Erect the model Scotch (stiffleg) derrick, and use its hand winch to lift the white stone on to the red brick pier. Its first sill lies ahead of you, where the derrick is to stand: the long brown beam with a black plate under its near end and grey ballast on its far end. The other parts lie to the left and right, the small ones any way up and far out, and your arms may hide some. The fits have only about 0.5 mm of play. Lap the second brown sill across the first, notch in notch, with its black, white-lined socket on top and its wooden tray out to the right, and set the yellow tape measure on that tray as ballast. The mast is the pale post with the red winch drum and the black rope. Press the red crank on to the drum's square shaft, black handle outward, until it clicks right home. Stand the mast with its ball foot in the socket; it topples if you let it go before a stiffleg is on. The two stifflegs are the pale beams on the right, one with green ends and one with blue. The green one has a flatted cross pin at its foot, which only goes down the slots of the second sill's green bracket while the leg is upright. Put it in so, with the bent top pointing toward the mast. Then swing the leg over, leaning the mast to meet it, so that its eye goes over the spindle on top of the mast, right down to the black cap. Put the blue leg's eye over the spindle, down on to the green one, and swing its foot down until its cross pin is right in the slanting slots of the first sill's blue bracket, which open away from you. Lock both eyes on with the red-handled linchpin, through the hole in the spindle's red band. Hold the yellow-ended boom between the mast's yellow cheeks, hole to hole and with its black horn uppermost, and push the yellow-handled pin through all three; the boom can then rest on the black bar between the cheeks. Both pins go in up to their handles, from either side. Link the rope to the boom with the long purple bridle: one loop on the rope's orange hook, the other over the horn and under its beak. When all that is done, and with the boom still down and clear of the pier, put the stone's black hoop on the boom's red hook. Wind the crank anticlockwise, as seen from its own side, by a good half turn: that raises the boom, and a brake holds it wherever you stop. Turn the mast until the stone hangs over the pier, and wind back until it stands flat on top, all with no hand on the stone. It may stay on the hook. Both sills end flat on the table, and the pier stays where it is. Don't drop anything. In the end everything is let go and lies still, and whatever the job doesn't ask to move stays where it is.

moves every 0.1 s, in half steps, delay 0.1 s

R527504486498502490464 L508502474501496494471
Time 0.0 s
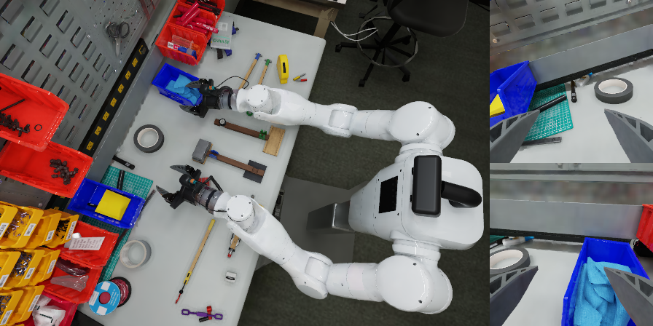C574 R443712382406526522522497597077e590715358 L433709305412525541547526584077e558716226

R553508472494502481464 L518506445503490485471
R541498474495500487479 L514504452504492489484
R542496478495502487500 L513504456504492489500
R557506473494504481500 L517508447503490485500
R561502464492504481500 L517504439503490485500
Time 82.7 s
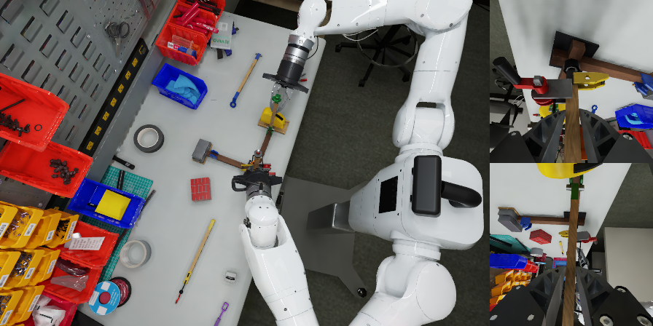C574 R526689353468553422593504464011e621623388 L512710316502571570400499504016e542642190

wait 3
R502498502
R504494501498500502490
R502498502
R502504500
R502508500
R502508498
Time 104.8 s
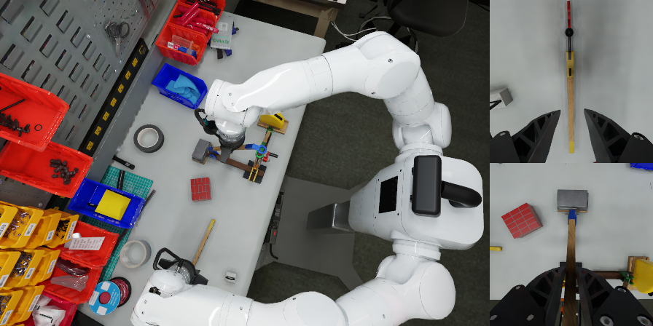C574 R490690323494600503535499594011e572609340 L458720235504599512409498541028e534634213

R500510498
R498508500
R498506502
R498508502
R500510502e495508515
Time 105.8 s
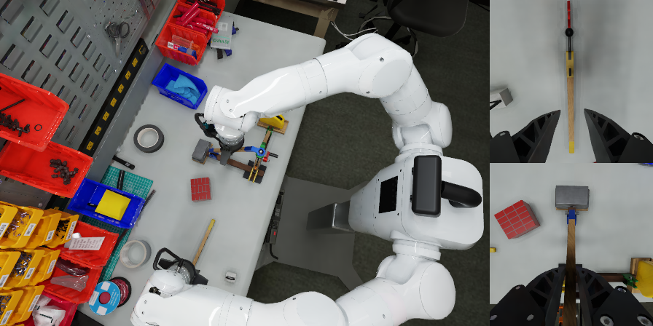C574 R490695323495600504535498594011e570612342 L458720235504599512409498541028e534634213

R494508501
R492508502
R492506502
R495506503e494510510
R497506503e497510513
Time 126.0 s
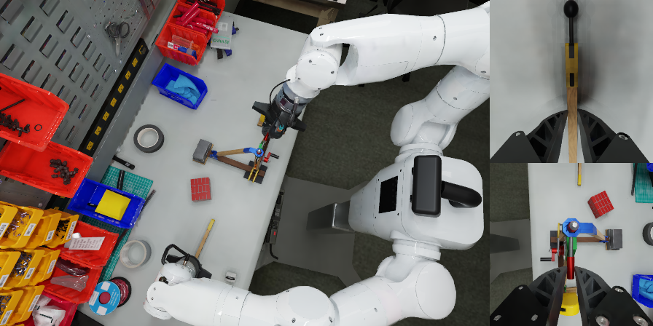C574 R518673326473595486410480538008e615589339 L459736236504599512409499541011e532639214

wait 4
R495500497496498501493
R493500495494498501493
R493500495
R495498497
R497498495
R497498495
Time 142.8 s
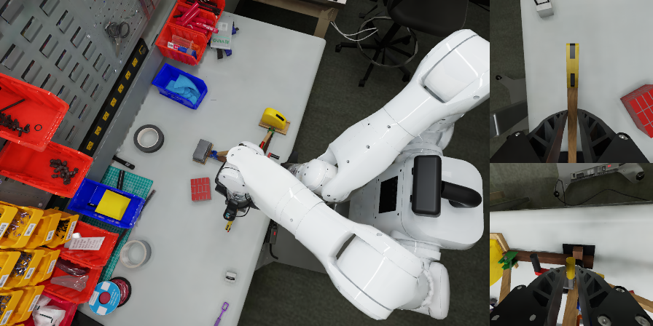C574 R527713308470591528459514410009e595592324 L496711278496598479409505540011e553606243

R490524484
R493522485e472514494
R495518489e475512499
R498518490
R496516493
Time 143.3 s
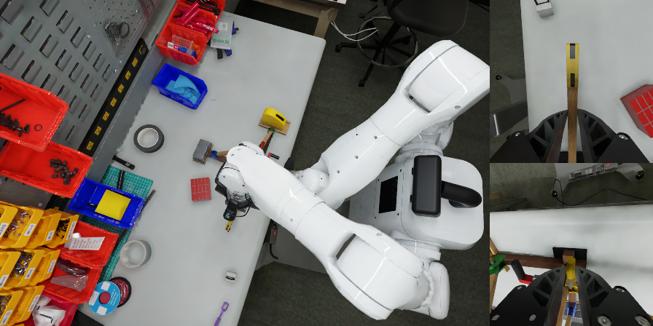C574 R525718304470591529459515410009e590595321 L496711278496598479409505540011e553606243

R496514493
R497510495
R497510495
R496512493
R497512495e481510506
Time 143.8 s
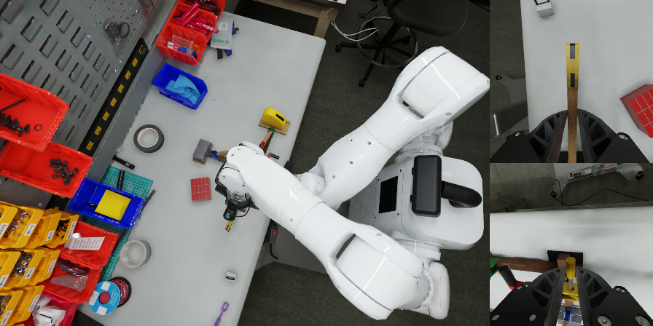C574 R525721303470591529459515410009e587596319 L496711278496598479409505540011e553606243

R500506498e484508512
hold
hold
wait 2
R495502503503500505492
R489504507505500511492
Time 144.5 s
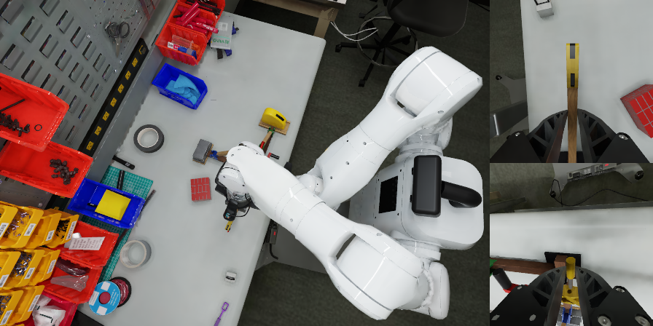C574 R524722302469591529459515410009e585598320 L496711278496598479409505540011e553606243

R495504505502498508492
R499502504
R497500503
R495500503e489506515
R493500504e487506515
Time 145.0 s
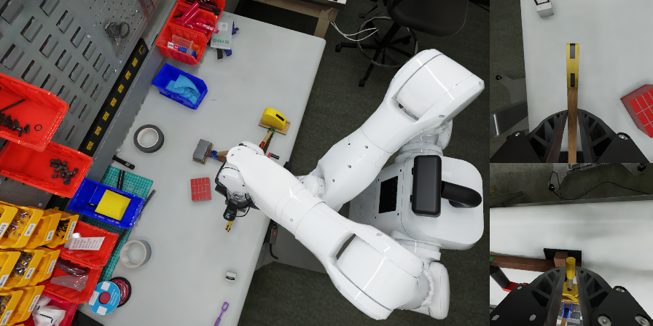C574 R523722303465589530459514410009e585598319 L496711278496598479409505540011e553606243

R494502501
R495500503
R491498504
R489498505
R489498505
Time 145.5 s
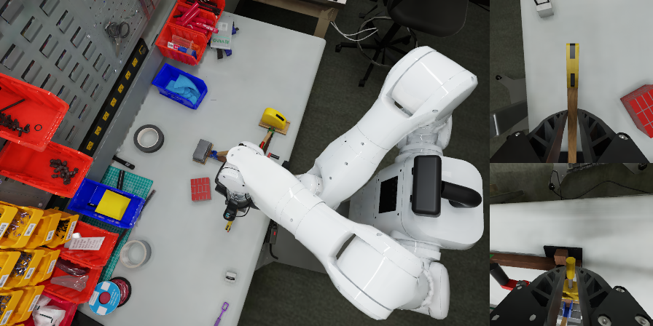C574 R521722304465589530459514410009e584598321 L496711278496598479409505540011e553606243

R489498505
R489498505
R487498505e491506512
R487498505e491506512
R489498505
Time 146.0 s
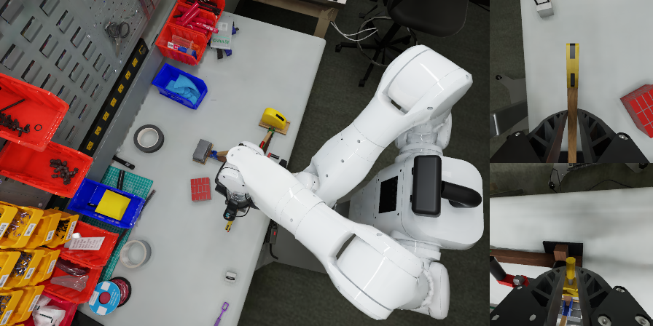C574 R519722305465589530459514410009e583599323 L496711278496598479409505540011e553606243

R489498505
R487498505
R487498505
R487498505
R487498505
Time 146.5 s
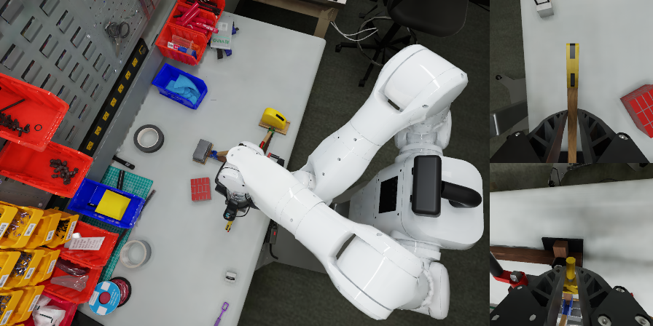C574 R517722306465589530459514410009e581600323 L496711278496598479409505540011e553606243

R487498505
R489498505
R491498504
R494498501
R494498501
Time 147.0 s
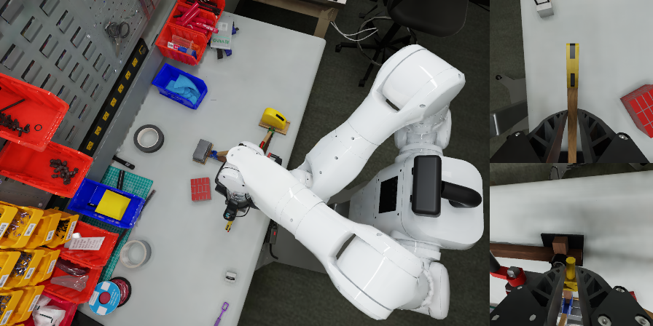C574 R515722307465589530459514410009e581600324 L496711278496598479409505540011e553606243

R496498501
R496498501
R496498501
R496498501
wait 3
R498498500500500502516 L500502498502500500490
R498498500500500502516 L500506498504500499490
R505488497502500500511 L500508498507500496490
R515480493 L500510498509500496490
R528462498496500499500 L499510496507498496490
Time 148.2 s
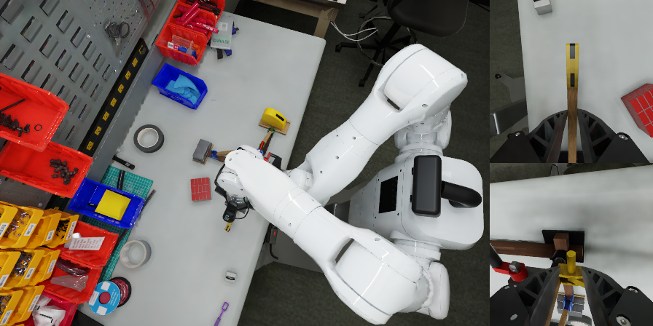C574 R515720307465588531458514410023e583599326 L496712278497598482409504541011e552606241

R543450509491498498500 L500508498505498497490
R569454552482498494500 L498504498504498499518
R587464587474498492500 L500502498502498500518
R574480584478500493500e593504639 L500484502502500500514
R556490555487500495500e567516598 L499466504
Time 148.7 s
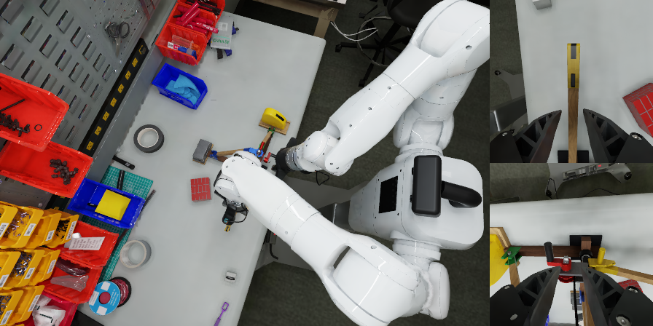C574 R528709318467593517460502408023e600593345 L496713277499599485409505541027e552605238

R530498524493500497500 L507452484500500502500
R514502507 L518448461499500504500
R506504499 L522468409495502505500
R504502499 L523488366494502508500
R504502499 L510504344493502506500
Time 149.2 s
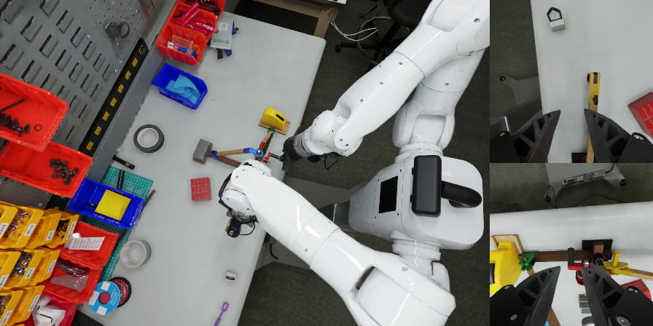C574 R532707323468594512460498409023e607595356 L500705264496598482410504543028e559600230

R504504499 L495512343493502506500
R504502499 L483518342493500506500
L479522345493502506500
L471526347494502508500e519504449
L470532349493500506500e511508457
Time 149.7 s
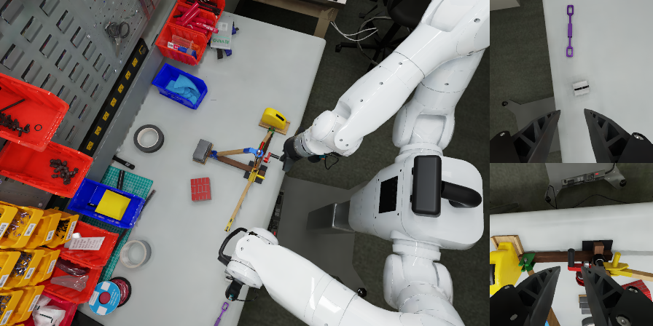C574 R533708323468594512460498408023e607595356 L497709224490596474411503546028e566598211

L456542360493500506500
L441554376495500505500
L448554413
L458546442498498500500
L475526473
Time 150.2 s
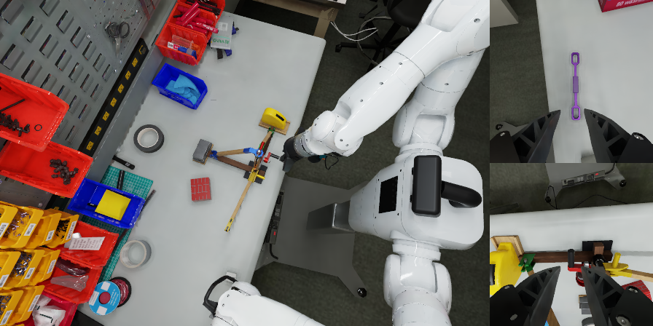C574 R533708323468594512460498408023e607595356 L484720195485594469412502548028e561603204

L496510491
hold
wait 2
L494520493
L491540488
L498532490
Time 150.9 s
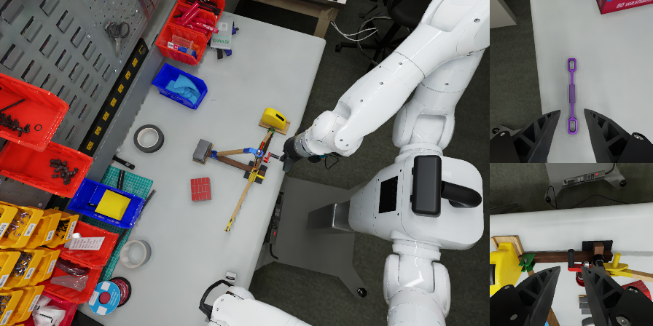C574 R533708323468594512460498408023e607595356 L482724192484594469412501548028e558606203

L498528492
L494528491
L496532491
L496526491502500500500
L497516495
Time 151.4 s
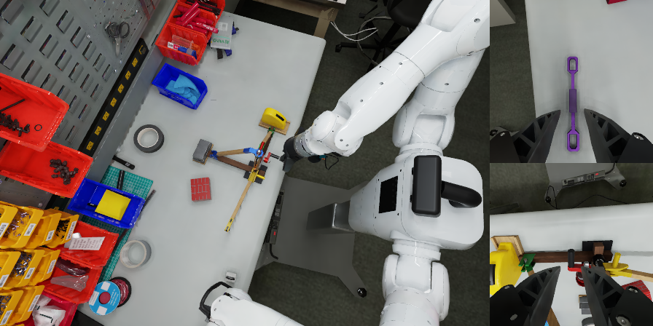C574 R533708323468594512460498408023e607595356 L481731190485594469412502548028e554610203

L497512497
L497514497
L497516495
L497514497
L497512497
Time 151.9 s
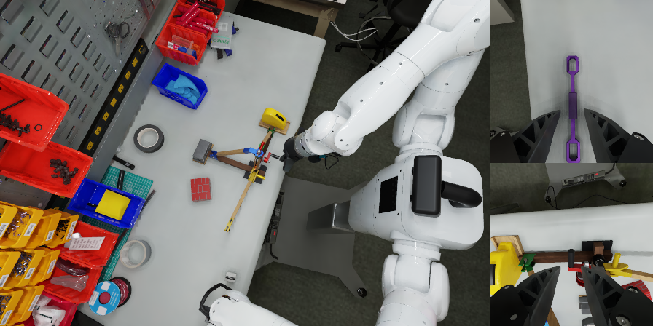C574 R533708323468594512460498408023e607595356 L480735189485594470412501548028e552612202

L497510497
L498506498500500500472
L498504500500500500472
L500502500500500500486
L500502500500500500491
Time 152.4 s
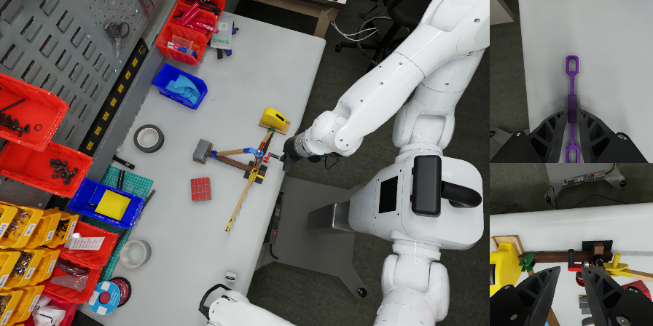C574 R533708323468594512460498408023e607595356 L480736188485594470412501548010e552612202

L500502500500500500491
L500502500500500500491
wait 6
L502480502
L502460502
L498434509503492505491
L498420517504484509491
L503414557518450527491
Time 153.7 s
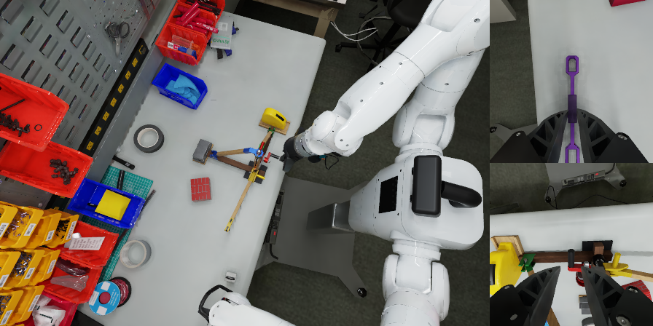C574 R533708323468594512460498408023e607595356 L481728189486594470410500544010e556609201

L508414597530416542491
L515422620540406540491
L516430626547404536491
L515442620551406525491e534500468
L518452617553412517491e525490494
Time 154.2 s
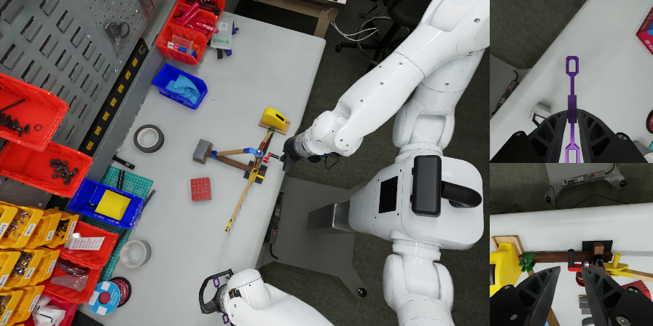C574 R533708323468594512460498408023e607595356 L484710214474595485413470461010e568603195

L518454617555400508491
L528454631563384498491
L535456646568364485491e528424652
L535456656574344473491e527424691
L531456665569330460491e514440718
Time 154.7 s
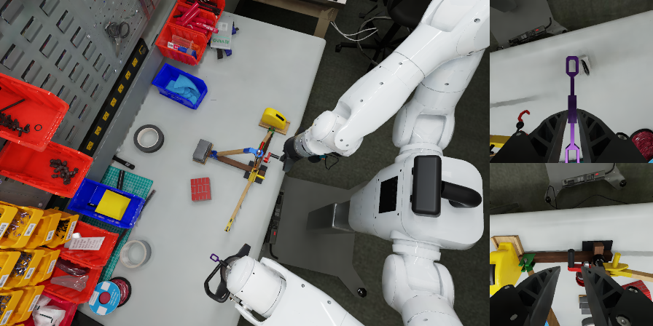C574 R533708323468594512460498408023e607595356 L489705237477597505451493413010e571598202

L528456676566320448491e502462725
L524456687560316439491e481486707
L526458703554314430491e463506672
L530458725547306420491e441526647
L539458745542300406491e423544620
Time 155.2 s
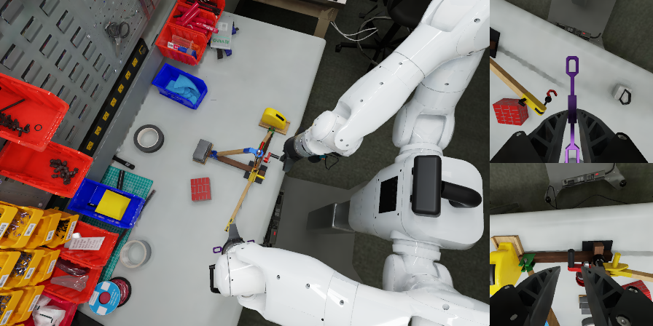C574 R533708323468594512460498408023e607595356 L492702250488598514516516403010e570593224

L557470752540316405491e421550602
L578480755538336405491e421552588
L596496745536372414491e436546572
L605508718533410427491e452538560
L590512662523452448491e469528544
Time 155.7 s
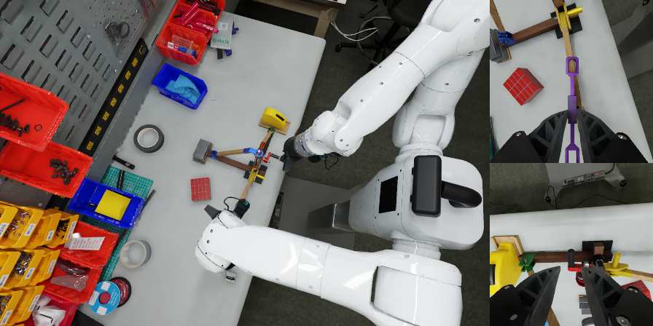C574 R533708323468594512460498408023e607595356 L494701275502597525584512447010e562597236

L544516576508488480491
L509508521
L501502506
hold
hold
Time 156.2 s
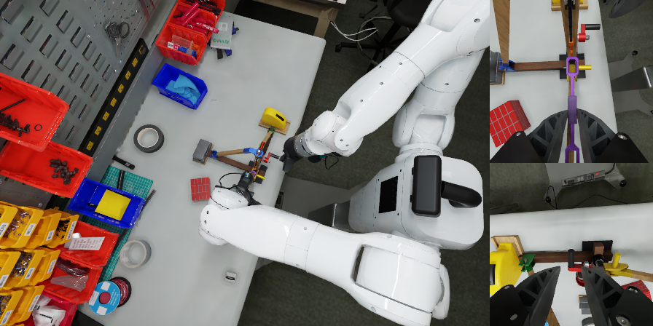C574 R533708323468594512460498408023e607595356 L502703290513594532591501459010e559601241

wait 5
L499498506
L500498510
L503498514
L505500515
L505500513
L504500509
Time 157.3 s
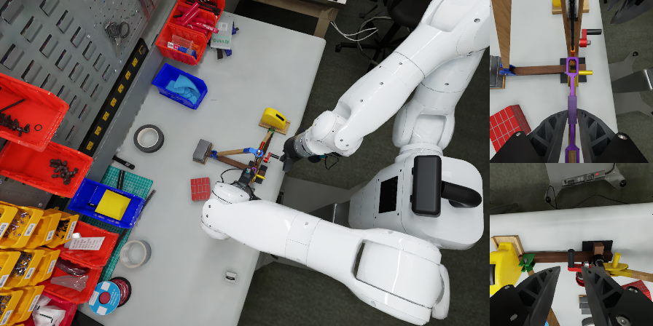C574 R533708323468594512460498408023e607595356 L503703293513594532591501459010e559601243

L503504505
L500508502
L500510498
L500514498
L495508485
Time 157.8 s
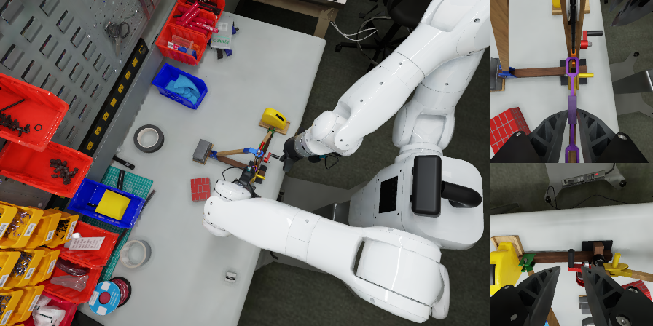C574 R533708323468594512460498408023e607595356 L503704295513594533591502459010e559601243

L489502472
L486494464
L484492465
L484490465504498499491
L484492467506498499491e486502456
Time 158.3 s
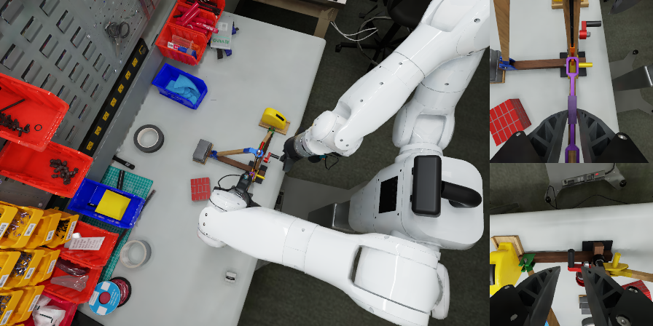C574 R533708323468594512460498408023e607595356 L501703289513594533591502459010e558601240

L491496477e488504466
L495494487505500497491
L495492485507502496491
L492494481505500497491
L495498487
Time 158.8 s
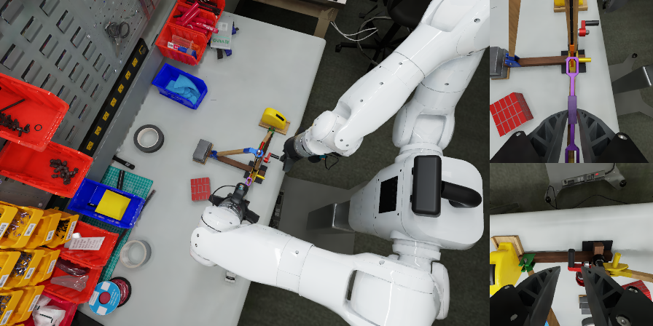C574 R533708323468594512460498408023e607595356 L499701284515592537591502459010e555602233

L493496487
L491494486
L491496486506500499491
L495498487511502495491
L497500488507500496491
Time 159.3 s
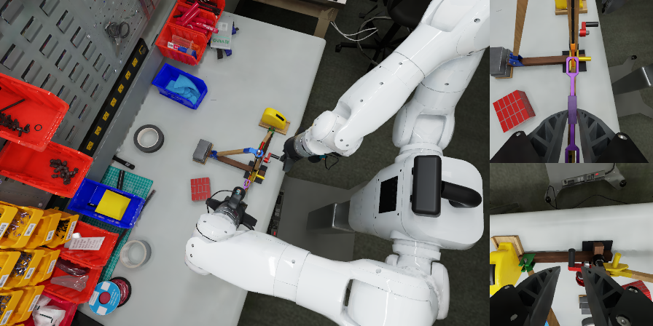C574 R533708323468594512460498408023e607595356 L498700282516590540591503458010e554603231

L496502493
hold
hold
hold
hold
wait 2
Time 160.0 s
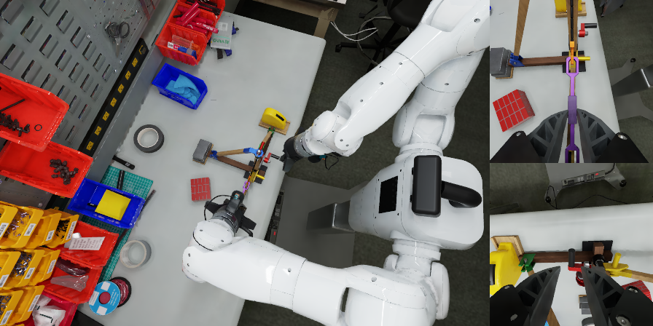C574 R533708323468594512460498408023e607595356 L497700281517589542591502459010e553604228

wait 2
L496502499503502497491
L493504497509504494491
L496504499514502491491
L498502498516500490491
L497500497519500492491
L497498497522500489491
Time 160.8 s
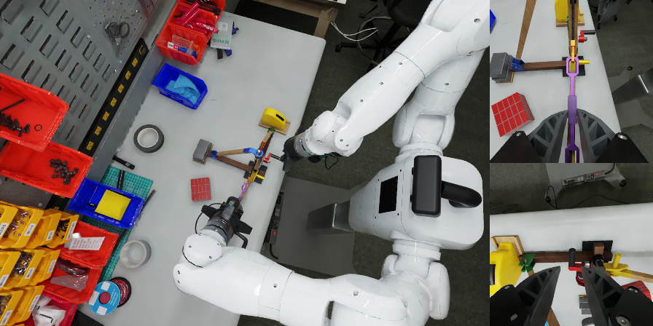C574 R533708323468594512460498408023e607595356 L496700280523583551590502457010e548609224

L499500496520500489491e477534454
L500502498517500492491e482532459
L503504505502500500491
L504508507489500505491
L506508509485502507491
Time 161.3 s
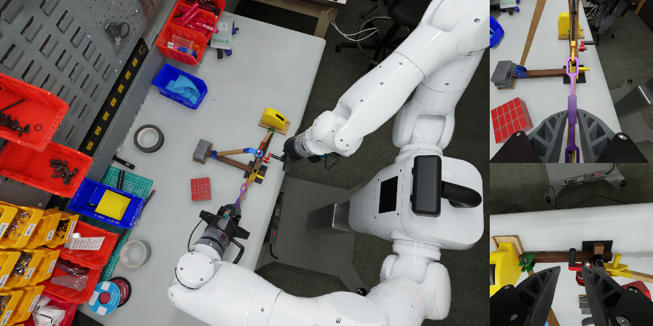C574 R533708323468594512460498408023e607595356 L496701280526576559591501458010e545614217

L506508509485502507491
L508508508485500505491
L506504507489500505491e508488508
L503504503491502504491e507492505
L503504503491502504491
